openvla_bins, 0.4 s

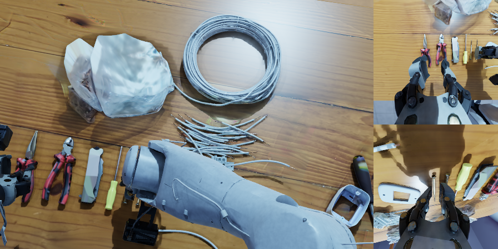R -108 149 1026, -20 29 93, -97 -22 -14, 17. L -328 89 880, 9 -27 96, 99 15 -5, 31. Camera 1029, 0 -34 -94

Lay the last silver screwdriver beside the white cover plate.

133 118 96 128 128 128 40 128 128 128 128 128 128 67
